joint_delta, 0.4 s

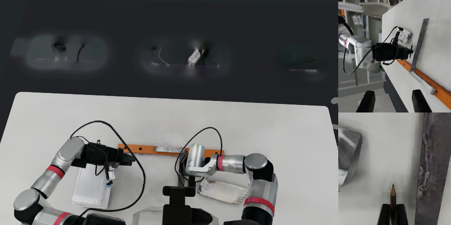R joints -80 -40 88 -92 117 -64 -8, 306 -81 29, 0 1 -100, 4 100 1, 6. L joints -29 73 -25 -91 -37 -69 98, 301 194 241, -6 -93 -37, -8 37 -93, 49. Camera 27 6 1352, 42 3 -91, 4 -100 -1

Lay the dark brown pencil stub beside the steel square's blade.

R525520491535515505480494 L500500500500500500500501
